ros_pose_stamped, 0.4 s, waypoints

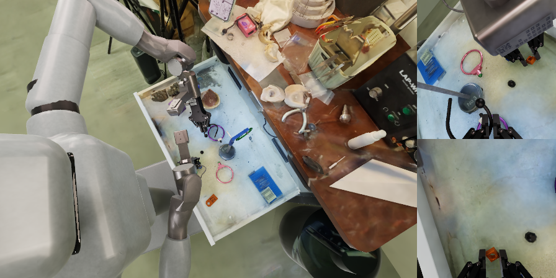R 217 104 27, 7 38 -92, 99 -17 0, 17. L 311 184 101, 0 -79 -62, -78 39 -49, 5. Camera 244 -56 924, 8 23 -97, 94 -34 0
right_pose: {position: {x: 0.2166, y: 0.1039, z: 0.0267}, orientation: {x: -0.750, y: -0.632, z: -0.151, w: 0.123}}
right_gripper: {position: 0.0175}
left_pose: {position: {x: 0.3113, y: 0.1844, z: 0.1008}, orientation: {x: 0.390, y: -0.810, z: 0.394, w: 0.192}}
left_gripper: {position: 0.0051}

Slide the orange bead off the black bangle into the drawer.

right_pose: {position: {x: 0.2162, y: 0.1045, z: 0.0153}, orientation: {x: -0.754, y: -0.633, z: -0.135, w: 0.115}}
right_gripper: {position: 0.0000}
left_pose: {position: {x: 0.3110, y: 0.1852, z: 0.1006}, orientation: {x: 0.391, y: -0.809, z: 0.394, w: 0.192}}
left_gripper: {position: 0.0000}
